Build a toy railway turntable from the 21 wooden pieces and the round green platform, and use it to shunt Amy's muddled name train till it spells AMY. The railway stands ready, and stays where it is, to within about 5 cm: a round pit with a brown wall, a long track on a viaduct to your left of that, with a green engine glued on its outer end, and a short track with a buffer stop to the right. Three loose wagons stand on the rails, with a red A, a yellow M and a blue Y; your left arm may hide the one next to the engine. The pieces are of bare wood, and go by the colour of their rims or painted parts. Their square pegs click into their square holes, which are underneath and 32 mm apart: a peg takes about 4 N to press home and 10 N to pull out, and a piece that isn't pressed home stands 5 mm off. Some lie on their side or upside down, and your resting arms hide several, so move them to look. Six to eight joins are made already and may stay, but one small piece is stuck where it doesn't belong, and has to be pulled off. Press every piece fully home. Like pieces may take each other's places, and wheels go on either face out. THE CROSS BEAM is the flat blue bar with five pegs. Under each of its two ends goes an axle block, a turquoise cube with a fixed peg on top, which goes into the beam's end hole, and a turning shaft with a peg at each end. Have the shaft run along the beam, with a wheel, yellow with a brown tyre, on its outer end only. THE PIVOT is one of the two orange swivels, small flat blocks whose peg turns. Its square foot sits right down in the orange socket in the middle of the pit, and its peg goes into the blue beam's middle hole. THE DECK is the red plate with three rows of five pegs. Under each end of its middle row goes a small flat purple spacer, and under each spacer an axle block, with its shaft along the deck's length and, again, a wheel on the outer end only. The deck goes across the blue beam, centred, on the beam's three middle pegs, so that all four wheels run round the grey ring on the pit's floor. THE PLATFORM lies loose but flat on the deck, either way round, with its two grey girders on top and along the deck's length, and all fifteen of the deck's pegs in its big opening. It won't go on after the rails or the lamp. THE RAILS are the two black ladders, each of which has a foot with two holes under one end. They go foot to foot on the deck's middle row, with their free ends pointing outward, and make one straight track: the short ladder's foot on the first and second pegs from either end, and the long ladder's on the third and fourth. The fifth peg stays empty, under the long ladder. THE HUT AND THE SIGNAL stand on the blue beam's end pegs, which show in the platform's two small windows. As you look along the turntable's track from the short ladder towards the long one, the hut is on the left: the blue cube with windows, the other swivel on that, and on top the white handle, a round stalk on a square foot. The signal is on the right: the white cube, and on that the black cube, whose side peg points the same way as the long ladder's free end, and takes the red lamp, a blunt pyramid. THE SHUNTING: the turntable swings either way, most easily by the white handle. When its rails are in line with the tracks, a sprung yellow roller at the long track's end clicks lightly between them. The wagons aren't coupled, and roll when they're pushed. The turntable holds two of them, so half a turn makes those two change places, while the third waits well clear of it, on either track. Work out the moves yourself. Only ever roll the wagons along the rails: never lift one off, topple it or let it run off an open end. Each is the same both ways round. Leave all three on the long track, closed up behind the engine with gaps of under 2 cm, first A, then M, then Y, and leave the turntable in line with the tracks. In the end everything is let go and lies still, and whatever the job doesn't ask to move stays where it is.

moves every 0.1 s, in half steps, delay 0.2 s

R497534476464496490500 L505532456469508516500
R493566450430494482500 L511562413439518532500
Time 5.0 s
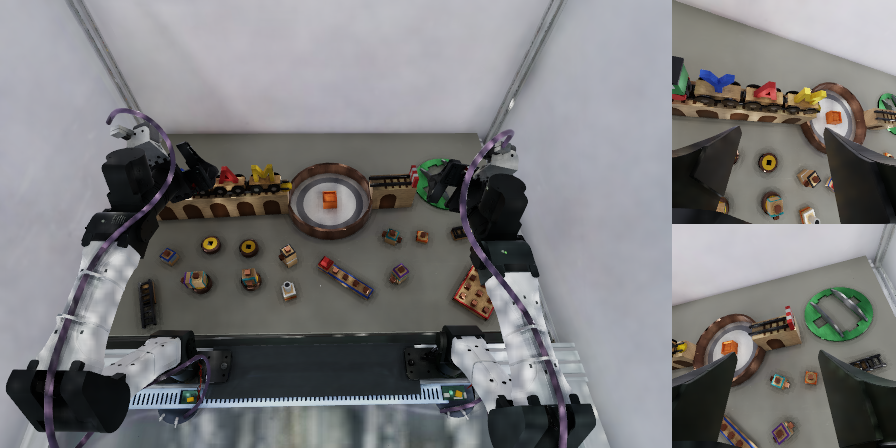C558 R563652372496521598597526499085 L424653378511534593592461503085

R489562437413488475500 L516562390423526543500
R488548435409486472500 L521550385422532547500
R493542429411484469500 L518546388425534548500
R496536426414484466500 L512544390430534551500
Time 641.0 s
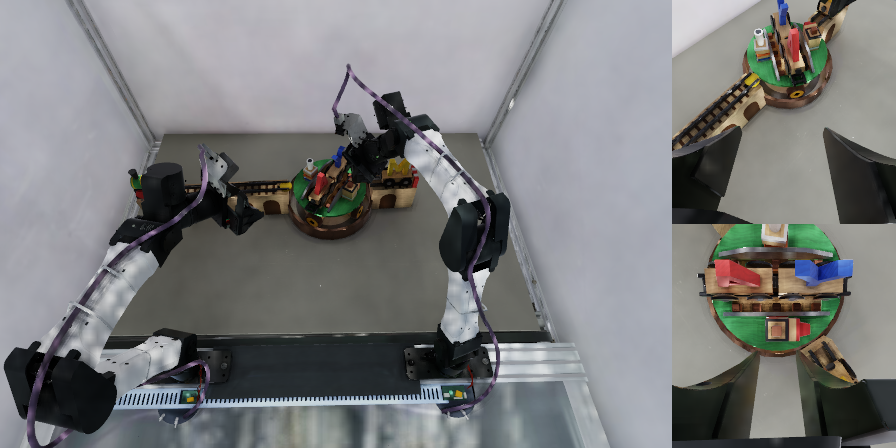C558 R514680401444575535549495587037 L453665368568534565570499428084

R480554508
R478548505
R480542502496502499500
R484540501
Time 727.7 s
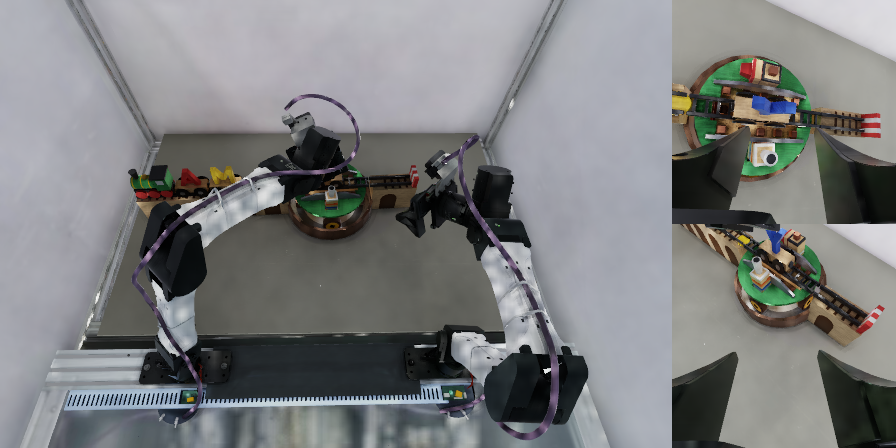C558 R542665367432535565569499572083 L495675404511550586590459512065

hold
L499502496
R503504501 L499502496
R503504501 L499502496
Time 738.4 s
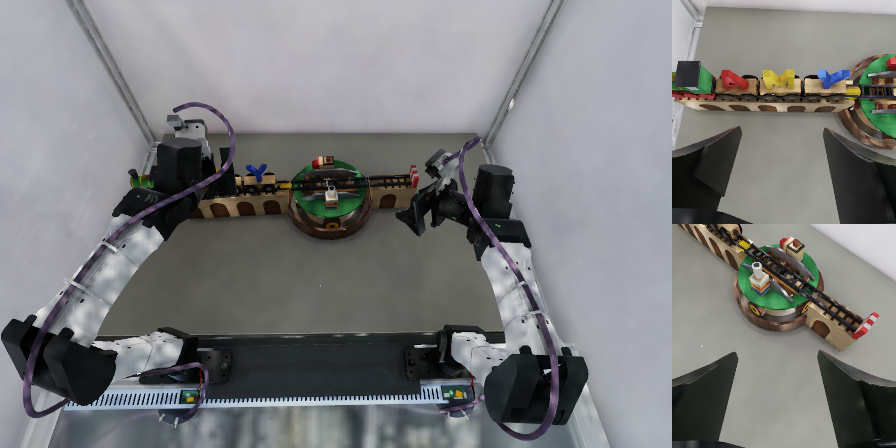C558 R542665367432534565569498573083 L430659380494548588600499507084

L503496501
L503496501
L503496501
L501496502
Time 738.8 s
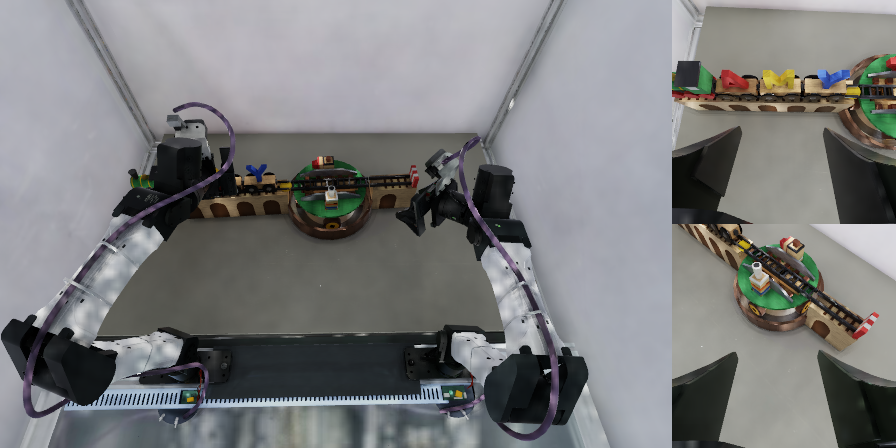C558 R542665367432534565569498573083 L430659380494548588600499507084

L500496500
L501496502
L503496501
L503496501
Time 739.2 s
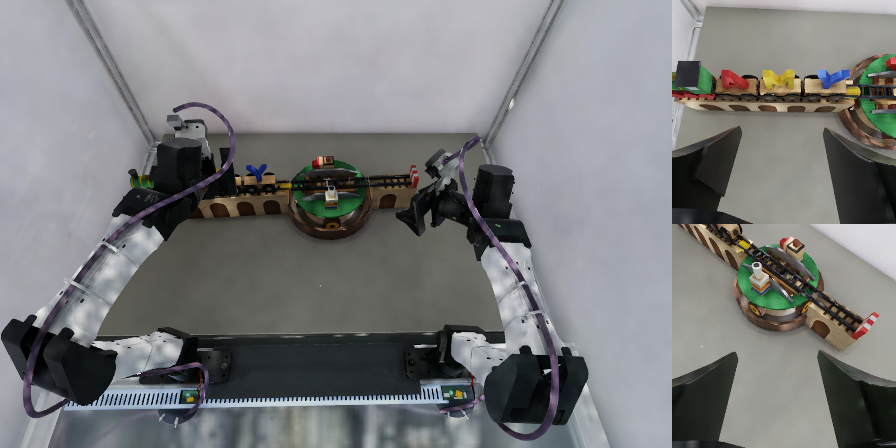C558 R542665367432534565569498573083 L430659380494548588600499507084

L503496501
done
